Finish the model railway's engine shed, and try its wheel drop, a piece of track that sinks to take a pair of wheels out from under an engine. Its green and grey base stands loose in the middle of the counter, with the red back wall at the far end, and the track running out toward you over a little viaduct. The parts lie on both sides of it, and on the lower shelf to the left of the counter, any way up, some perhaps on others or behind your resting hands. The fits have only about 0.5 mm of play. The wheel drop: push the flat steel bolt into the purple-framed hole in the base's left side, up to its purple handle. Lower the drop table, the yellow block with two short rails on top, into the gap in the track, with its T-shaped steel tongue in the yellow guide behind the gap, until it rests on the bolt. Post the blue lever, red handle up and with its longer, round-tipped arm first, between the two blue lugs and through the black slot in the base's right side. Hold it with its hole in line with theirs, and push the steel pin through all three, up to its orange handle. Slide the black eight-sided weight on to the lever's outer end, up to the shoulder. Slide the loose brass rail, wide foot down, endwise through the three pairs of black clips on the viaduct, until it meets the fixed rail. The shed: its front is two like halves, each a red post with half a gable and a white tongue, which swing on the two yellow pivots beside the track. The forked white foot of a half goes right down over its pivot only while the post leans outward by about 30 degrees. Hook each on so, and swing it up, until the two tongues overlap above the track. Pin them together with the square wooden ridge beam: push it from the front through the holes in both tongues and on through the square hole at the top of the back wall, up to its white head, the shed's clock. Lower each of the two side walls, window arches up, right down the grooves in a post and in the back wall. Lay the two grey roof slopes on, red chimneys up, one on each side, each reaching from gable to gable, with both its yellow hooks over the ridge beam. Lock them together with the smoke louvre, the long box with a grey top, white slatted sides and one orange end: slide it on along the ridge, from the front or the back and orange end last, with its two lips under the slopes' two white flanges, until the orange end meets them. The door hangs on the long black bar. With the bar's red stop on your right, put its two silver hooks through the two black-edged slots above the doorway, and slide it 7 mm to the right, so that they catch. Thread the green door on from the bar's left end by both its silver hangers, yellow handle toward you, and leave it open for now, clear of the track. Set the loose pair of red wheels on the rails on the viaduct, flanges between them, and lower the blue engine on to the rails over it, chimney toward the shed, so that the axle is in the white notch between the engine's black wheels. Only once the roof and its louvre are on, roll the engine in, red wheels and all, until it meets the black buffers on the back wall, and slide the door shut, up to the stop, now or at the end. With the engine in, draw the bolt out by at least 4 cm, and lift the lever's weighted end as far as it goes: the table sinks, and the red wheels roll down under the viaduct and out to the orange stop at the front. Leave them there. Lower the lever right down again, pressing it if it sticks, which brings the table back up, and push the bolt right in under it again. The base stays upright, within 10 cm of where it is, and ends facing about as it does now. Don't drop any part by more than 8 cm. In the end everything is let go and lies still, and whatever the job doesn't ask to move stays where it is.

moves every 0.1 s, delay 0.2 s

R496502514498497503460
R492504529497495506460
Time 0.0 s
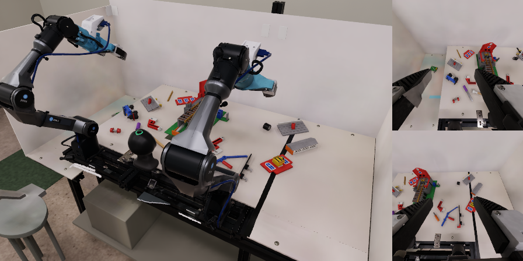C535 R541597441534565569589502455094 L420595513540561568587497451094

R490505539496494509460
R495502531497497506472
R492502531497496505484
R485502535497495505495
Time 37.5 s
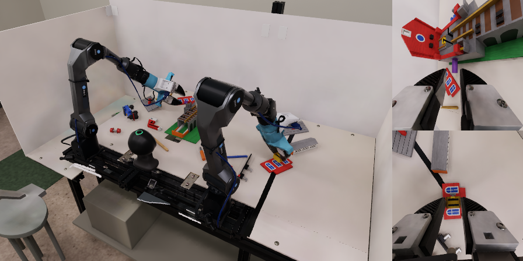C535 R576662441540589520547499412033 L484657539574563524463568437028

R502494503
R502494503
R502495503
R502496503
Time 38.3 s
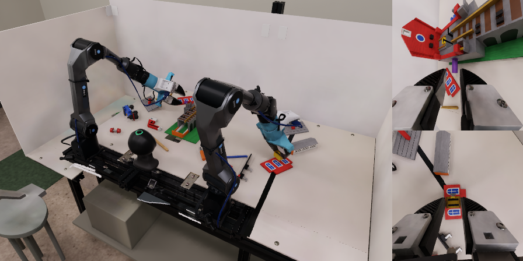C535 R576661442541589521547500412033 L484657539574563524463568437028

R493499513499497502490 L500497502498498497540
R485498526498494504490 L500495504496496494540
R480497536497492506490 L500493506494495491527
R484500527498494505490 L500493505495495492509
R482501526498495505490 L500493505496495491500
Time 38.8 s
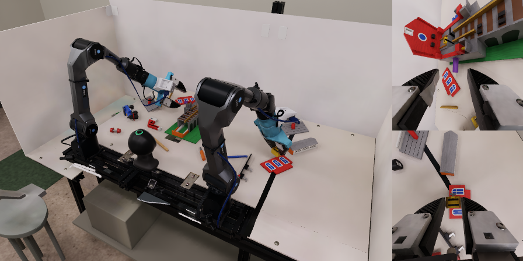C535 R574659447539590522552499414033 L483656540576561524466568435064

R480501529497494505490 L500493505495495491500
R477499534497492505490 L500491506495494489500
R483500525498494503490 L501493505496495491500
R482500525498494503490 L500494504497495491500
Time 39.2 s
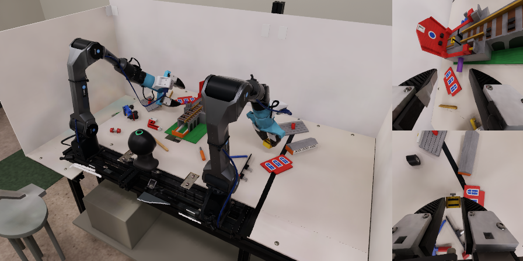C535 R568658458532592524559500419033 L483654542580554526477568430069

R480499528498494503490 L500494504496495490500
R476498533498493503490 L499493504496494489500
R482499525498495502490 L499495504497495491500
R482499524499495501490 L499497503497495491500
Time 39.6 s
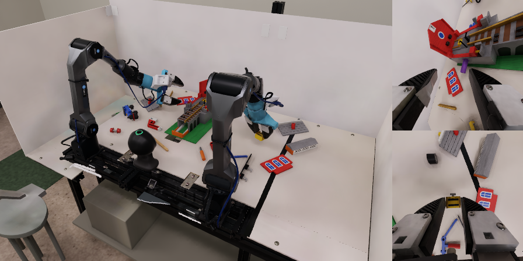C535 R563657466528593525565501424033 L483652543583548528486567427069

R479499526499494501490 L500497502497494491500
R476497532499493501490 L500498501496493490500
R482499524499495501490 L500500502497495493500
R482499524499495500490 L500501502498497496500
